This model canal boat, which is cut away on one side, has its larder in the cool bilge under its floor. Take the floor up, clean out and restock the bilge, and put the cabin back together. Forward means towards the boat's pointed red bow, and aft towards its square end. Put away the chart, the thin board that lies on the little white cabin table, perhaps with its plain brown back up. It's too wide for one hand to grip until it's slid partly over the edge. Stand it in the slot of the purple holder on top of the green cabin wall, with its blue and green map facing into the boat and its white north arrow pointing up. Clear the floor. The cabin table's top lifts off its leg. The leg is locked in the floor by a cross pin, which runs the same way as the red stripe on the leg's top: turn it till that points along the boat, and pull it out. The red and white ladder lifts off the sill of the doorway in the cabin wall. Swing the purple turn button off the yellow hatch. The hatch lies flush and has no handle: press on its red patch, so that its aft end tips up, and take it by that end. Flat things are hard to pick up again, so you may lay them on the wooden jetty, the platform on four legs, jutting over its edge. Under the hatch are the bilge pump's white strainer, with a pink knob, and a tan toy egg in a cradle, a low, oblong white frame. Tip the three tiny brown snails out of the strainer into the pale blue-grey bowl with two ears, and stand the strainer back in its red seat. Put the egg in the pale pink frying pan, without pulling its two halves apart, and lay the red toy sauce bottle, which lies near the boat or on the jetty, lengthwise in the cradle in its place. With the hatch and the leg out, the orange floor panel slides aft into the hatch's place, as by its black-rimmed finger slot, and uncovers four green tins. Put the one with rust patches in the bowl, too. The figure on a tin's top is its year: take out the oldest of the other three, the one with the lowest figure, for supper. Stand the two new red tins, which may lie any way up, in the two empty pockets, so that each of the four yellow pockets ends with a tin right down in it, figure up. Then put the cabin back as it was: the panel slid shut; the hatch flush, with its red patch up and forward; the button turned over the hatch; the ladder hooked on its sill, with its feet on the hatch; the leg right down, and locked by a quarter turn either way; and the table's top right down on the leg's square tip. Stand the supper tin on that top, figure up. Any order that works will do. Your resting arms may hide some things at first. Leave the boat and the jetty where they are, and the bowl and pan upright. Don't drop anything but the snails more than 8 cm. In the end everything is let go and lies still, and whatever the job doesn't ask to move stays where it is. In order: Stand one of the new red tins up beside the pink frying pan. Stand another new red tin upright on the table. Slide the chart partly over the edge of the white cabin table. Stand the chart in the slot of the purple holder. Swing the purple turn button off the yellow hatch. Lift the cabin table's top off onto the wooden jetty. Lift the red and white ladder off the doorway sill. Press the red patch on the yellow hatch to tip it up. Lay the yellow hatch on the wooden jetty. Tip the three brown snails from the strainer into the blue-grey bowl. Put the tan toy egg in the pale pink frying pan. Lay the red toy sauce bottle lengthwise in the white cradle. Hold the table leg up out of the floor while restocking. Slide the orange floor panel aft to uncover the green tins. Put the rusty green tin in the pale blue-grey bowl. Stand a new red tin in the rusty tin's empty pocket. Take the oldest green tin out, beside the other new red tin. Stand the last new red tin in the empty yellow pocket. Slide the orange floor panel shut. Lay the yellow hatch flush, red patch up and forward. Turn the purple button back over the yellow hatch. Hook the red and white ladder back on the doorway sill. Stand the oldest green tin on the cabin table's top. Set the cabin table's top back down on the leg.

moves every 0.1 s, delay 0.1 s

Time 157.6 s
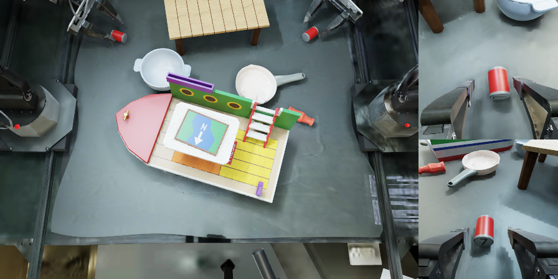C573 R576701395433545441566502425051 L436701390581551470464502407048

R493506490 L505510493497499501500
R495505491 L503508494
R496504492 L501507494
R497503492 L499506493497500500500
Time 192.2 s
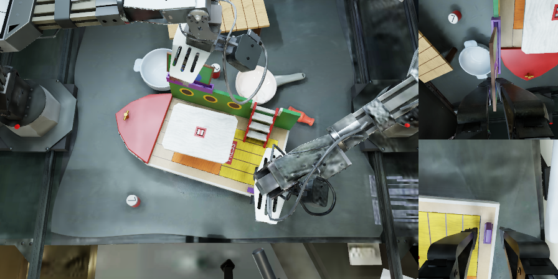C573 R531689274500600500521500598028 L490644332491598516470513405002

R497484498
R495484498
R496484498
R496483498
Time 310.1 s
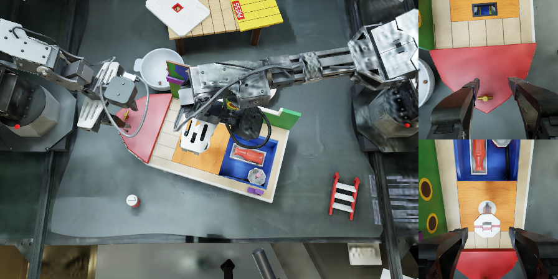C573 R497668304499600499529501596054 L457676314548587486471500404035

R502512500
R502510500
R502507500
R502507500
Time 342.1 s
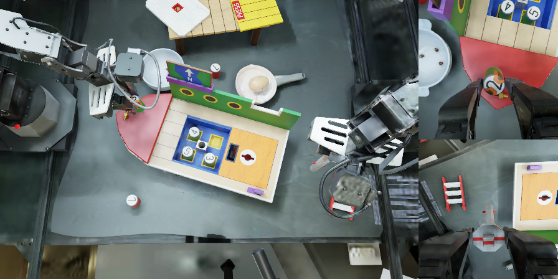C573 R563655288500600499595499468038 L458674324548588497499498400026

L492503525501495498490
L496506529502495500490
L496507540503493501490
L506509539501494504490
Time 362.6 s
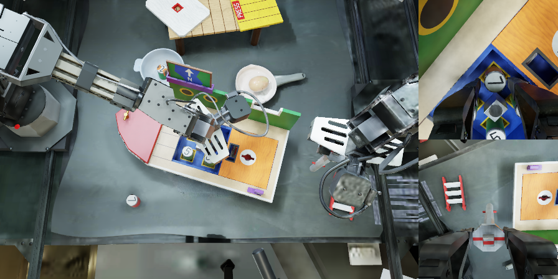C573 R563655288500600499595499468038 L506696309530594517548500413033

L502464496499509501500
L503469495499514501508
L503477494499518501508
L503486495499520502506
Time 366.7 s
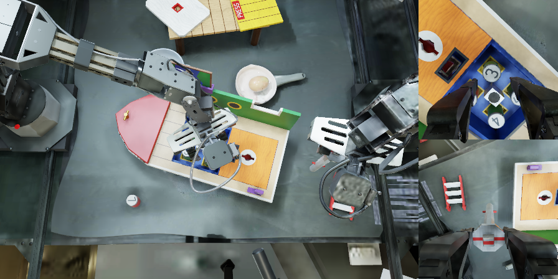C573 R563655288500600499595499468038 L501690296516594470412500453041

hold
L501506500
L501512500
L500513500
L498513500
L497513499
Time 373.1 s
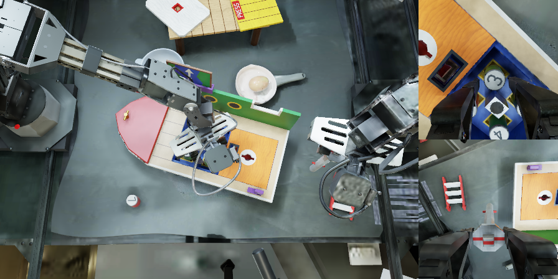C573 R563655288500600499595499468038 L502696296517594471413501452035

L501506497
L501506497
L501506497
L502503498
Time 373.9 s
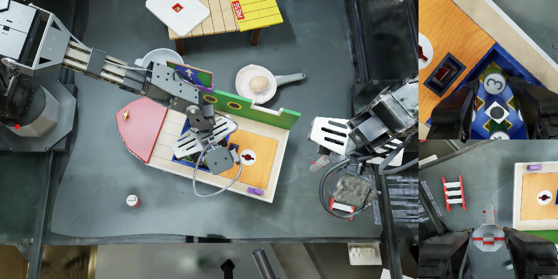C573 R563655288500600499595499468038 L503698295516594470412500452035

hold
L500500500499500500481
L500500500500500500481
L500500501500499500489
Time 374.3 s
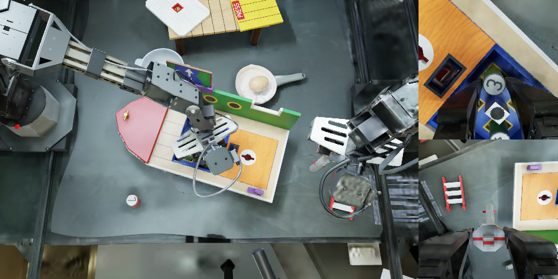C573 R563655288500600499595499468038 L503698295516594470412500452027

L500500501500499500490
L500500501500500500490
L500500501500500500490
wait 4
L500494500
L500488500
L500483500
L501478500
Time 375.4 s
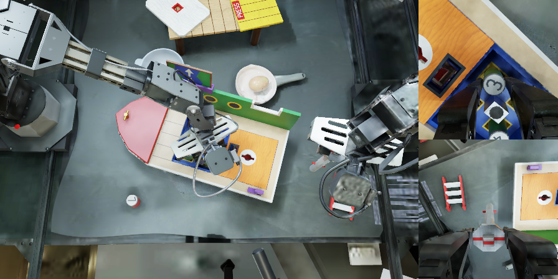C573 R563655288500600499595499468038 L502697295515594470412499452027

L502462500
L501450500
L497440492498497492490
L491437484497495487490
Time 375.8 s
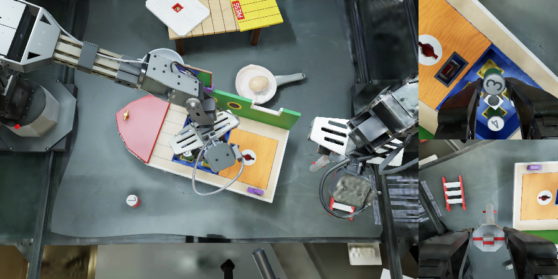C573 R563655288500600499595499468038 L502687295515594470413499452027

L481456474497496488490
L472480468497498492490
L469495469498499495490
L469499470498499496490
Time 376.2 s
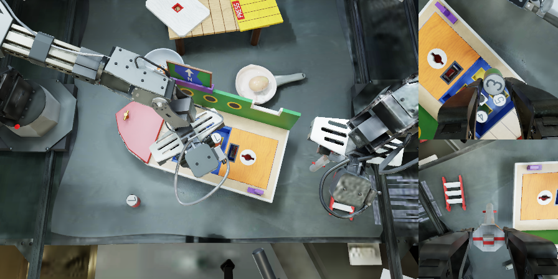C573 R563655288500600499595499468038 L496674286528591468416507447027

L469502471497500497490
L469503471497500497490
L469509473498500499490
L469514473499500501490
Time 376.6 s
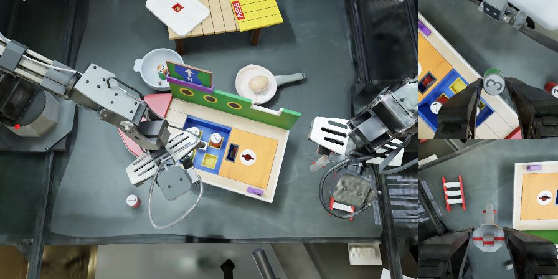C573 R563655288500600499595499468038 L487675275531589465416508446027

L472517476500501502490
L478527484503500506490
L485533492505499509490
L488539497507498511490
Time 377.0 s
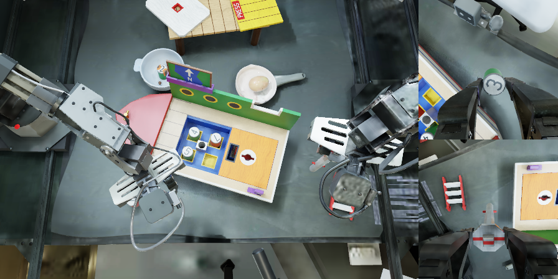C573 R563655288500600499595499468038 L478681267528590466416505446027

L492528500505499508490
L497521499503500504490
L500519499
L501519499
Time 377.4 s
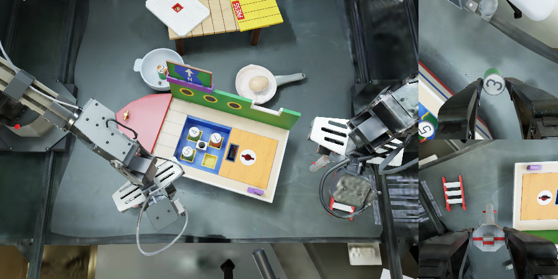C573 R563655288500600499595499468038 L476691267520593471417500444027

L499518499
L497517500
L495514500
L496513501
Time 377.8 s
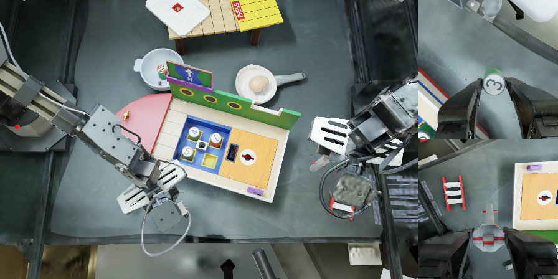C573 R563655288500600499595499468038 L477695266521593471417501444027

L496513501
L496514502
L496515502
L496512502
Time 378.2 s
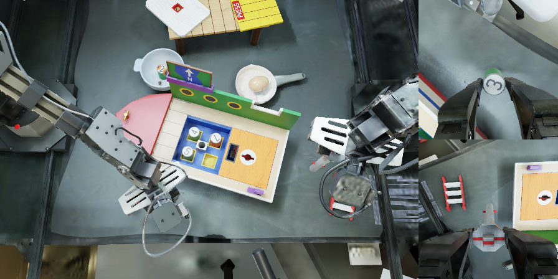C573 R563655288500600499595499468038 L477698266521593470417501444027

L496509502
L495507502
L495507502
L495506502
L496506502
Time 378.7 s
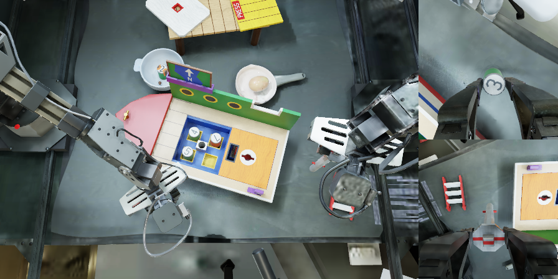C573 R563655288500600499595499468038 L477699266521593471417501444027

L497504501
L498503501
L498502500
hold
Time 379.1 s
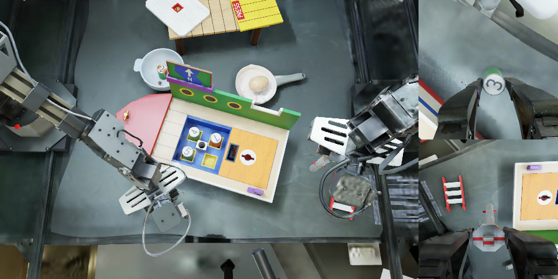C573 R563655288500600499595499468038 L477700266520594471417501444027

hold
hold
hold
L500500500501500501516
L500500500500500501516
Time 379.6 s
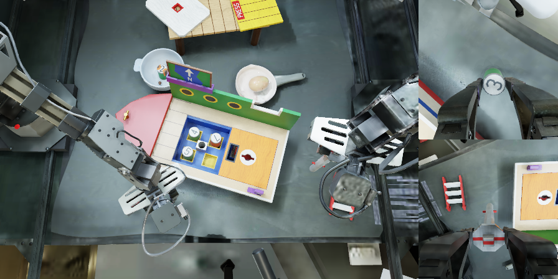C573 R563655288500600499595499468038 L476701266520594471417500445028

L501499500500500500512
L502498499
L502498500
L502498500
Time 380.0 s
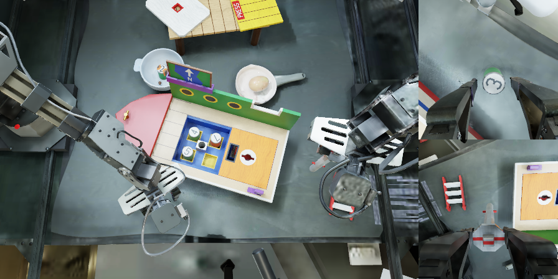C573 R563655288500600499595499468038 L476701267519594472417500445041

L502498500
L498480500
L495462500
L482459501499500498500
L473469501498500497500
L468482503498500497500
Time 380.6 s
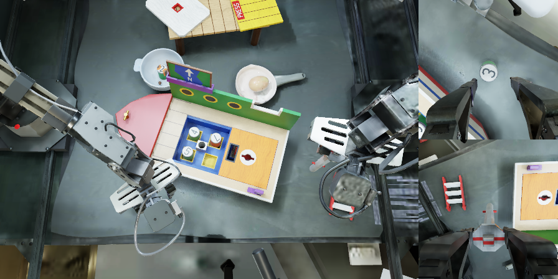C573 R563655288500600499595499468038 L472692267520594472417500444041

L472489504
L476497504
L480503503500500501500
L483506504
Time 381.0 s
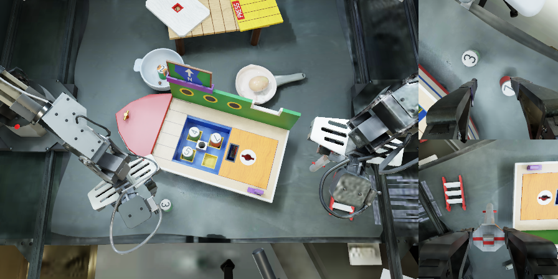C573 R563655288500600499595499468038 L464688268521593470417501444041

L485505503501500501500
L487504503
L489504502
L489504502501500501500
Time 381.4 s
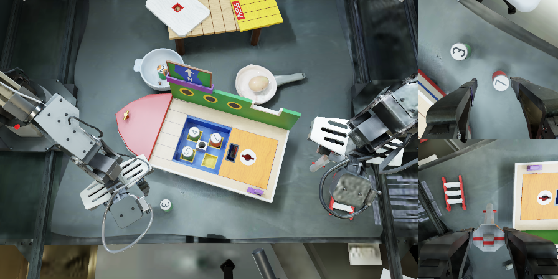C573 R563655288500600499595499468038 L460690268521593471417501444041

L490504502
L490503503
L493503502
L495501502
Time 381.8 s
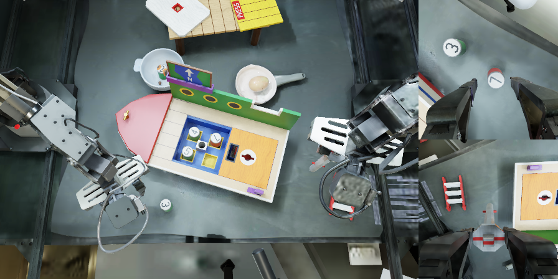C573 R563655288500600499595499468038 L457691268520594471417501444041

L496501502
L497501502
L497501502
L497501502
L497501501
hold
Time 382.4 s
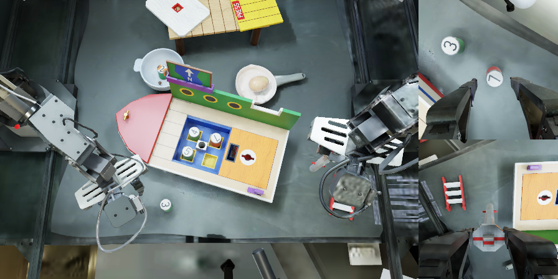C573 R563655288500600499595499468038 L456691268520594472417501444041

hold
hold
hold
L500507500
L500513500
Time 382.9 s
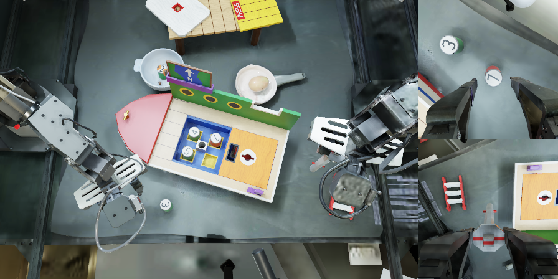C573 R563655288500600499595499468038 L456691269520594471417501444041

L500513500
L498515501501501502500
L498515501
L498515501
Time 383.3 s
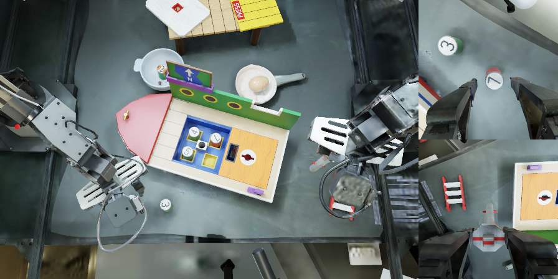C573 R563655288500600499595499468038 L456694268521593471417501444041

L499514501
L499512502
L499512502
L498513502
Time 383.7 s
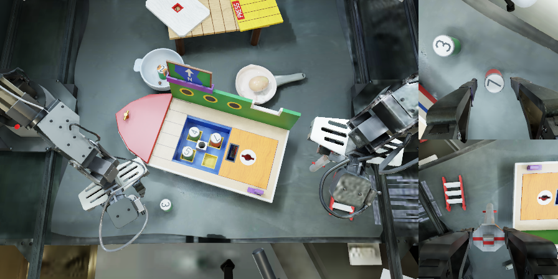C573 R563655288500600499595499468038 L456697268520593471417501444041

L498511502
L498509502
L499507502
L499506502
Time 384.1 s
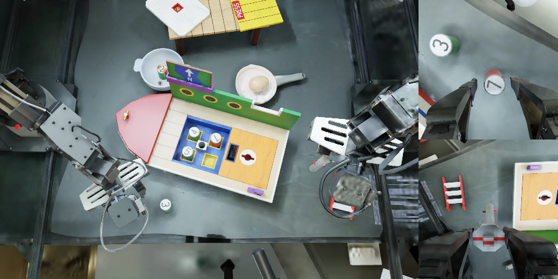C573 R563655288500600499595499468038 L456699268520593471417501444041

L498506502
L499505502
L499504501
L500502501
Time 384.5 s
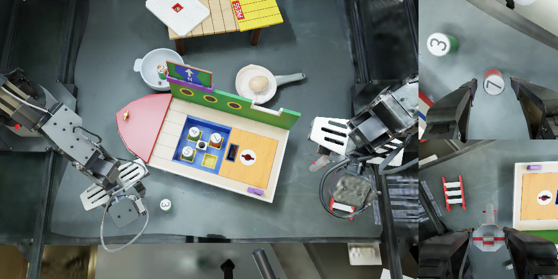C573 R563655288500600499595499468038 L456700268519594471417500445041

hold
hold
hold
L500500500500500500474
L500500500500500500474
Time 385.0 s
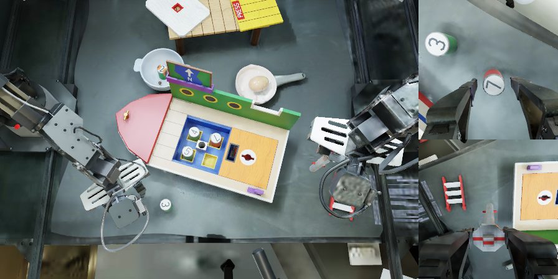C573 R563655288500600499595499468038 L456700268519594471417500445036

L500500500500500500485
L500500501500500500490
L500500500500500500490
L500500500500500500490
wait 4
L501480501
L502460501499500499490
